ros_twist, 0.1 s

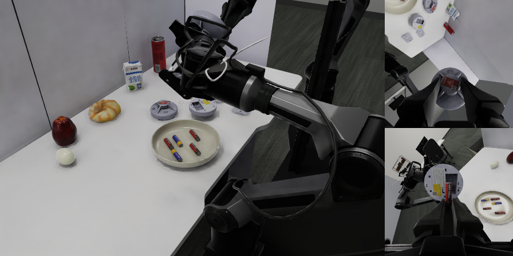R 171 32 393, 2 88 -47, 72 -34 -61, 13. L 184 120 382, 52 -84 -17, 69 29 66, 42. Camera -159 683 651, 43 -67 -60, -84 -54 -1

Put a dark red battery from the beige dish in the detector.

right_twist: {linear: {x: -0.004, y: 0.001, z: -0.004}, angular: {x: 0.00, y: 0.00, z: 0.00}}
right_gripper: {position: 0.000}
left_twist: {linear: {x: 0.000, y: 0.000, z: 0.000}, angular: {x: 0.00, y: 0.00, z: 0.00}}
left_gripper: {position: 0.020}
